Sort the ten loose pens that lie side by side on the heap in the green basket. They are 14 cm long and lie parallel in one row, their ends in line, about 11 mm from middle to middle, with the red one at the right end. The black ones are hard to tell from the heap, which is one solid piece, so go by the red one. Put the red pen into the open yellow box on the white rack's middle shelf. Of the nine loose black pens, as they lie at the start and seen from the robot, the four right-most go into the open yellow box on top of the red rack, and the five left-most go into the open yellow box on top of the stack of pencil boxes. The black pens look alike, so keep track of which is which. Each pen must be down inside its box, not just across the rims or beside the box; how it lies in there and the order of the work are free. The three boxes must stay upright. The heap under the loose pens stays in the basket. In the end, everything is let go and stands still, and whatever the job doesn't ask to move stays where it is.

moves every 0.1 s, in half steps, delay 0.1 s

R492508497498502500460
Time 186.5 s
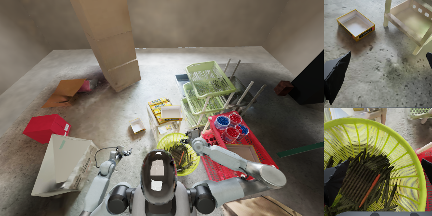C551 R552752371491583555599500516092e636680285 L417789370522560577596497474093e385742222

R485518496498506500460
R481524495498506498460
R480526489496506499460
R481524491496506501469
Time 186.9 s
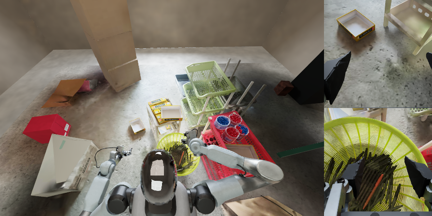C551 R549755371493584554599500512048e633677290 L417789370522560577596497474093e385742222

R481524493496506501480
R482526490496506499492
R483524492496506499500
R481524491496506501500
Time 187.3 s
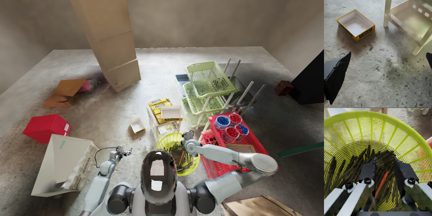C551 R545760369496585553600501507022e630673298 L417789370522560577596497474093e385742222

R481522495498506500500
R481522495498506498500
R481524493496506499500
R481524495496506501500
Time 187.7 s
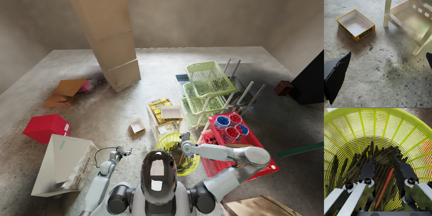C551 R541765368498586551600501502022e625671306 L417789370522560577596497474093e385742222

R483522494496508501500
R483522494498508500500
R481522497498506500500e479514537
R483522494496506499500e479516537
